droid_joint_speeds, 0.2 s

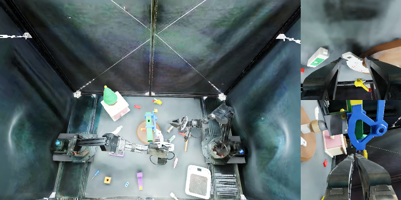R joints -52 22 63 -52 -92 -77, 155 -128 143, -1 100 9, 15 -9 99, 0. L joints -6 51 -31 31 75 76, 57 -86 27, 50 -3 -87, 4 100 0, 38. Camera -217 19 1256, 44 -1 -90, 1 -100 2

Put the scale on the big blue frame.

[0.00, 0.00, 0.00, 0.00, 0.00, 0.00, 1.00, 0.00, 0.01, -0.01, 0.00, 0.01, 0.00, 0.41]
